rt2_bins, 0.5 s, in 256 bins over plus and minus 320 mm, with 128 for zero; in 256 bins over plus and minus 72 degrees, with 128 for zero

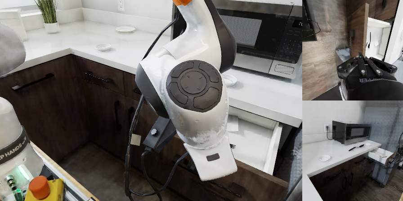R 327 -400 -11, 52 5 -85, 86 2 52, 0. Camera -54 -506 398, 67 51 -55, 62 -79 1

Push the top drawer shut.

0 139 129 109 129 111 128 255
